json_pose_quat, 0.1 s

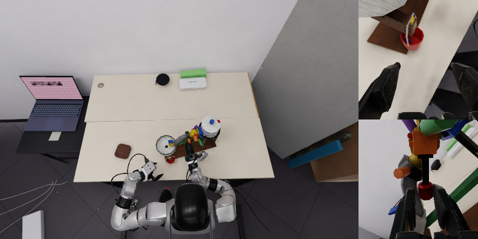R 330 -5 175, 97 18 13, 21 -55 -81, 23. L 210 164 96, 39 -68 -62, -83 -55 8, 70. Camera 20 39 1116, 44 0 -90, -2 -100 -1
{"right": {"position": [0.330, -0.005, 0.175], "rotation": [0.405, -0.610, 0.247, -0.635], "gripper": 0.023}, "left": {"position": [0.210, 0.164, 0.096], "rotation": [0.235, 0.802, -0.410, 0.364], "gripper": 0.070}}

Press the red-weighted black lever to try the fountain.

{"right": {"position": [0.334, -0.013, 0.165], "rotation": [0.350, -0.630, 0.193, -0.665]}, "left": {"rotation": [0.236, 0.802, -0.410, 0.364]}}
